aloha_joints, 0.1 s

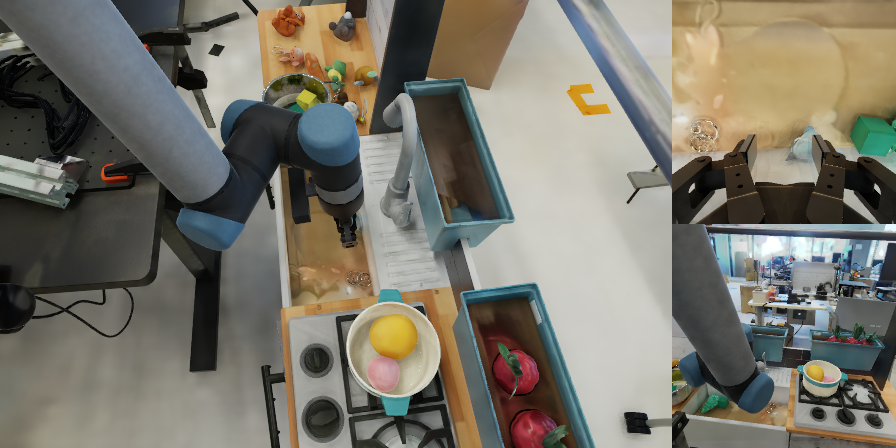R joints -205 -29 100 -167 -86 151, 628 -125 -50, 12 2 -99, -8 100 1, 50. Camera 580 -488 669, 3 46 -89, 100 -5 1
[-3.576, -0.505, 1.748, -2.919, -1.504, 2.627, 0.59]

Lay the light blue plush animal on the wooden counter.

[-3.565, -0.520, 1.759, -2.921, -1.506, 2.637, 0.59]
